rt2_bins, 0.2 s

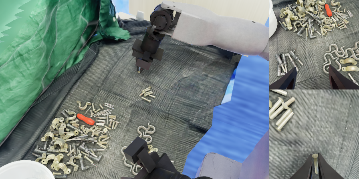R 526 -129 36, 21 25 -94, 95 15 26, 9. L 378 240 113, 73 -20 -65, -27 -96 0, 49. Camera 282 434 684, 27 -57 -78, -91 -43 0

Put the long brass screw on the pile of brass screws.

0 120 132 130 128 128 128 243 128 128 128 128 128 128 114
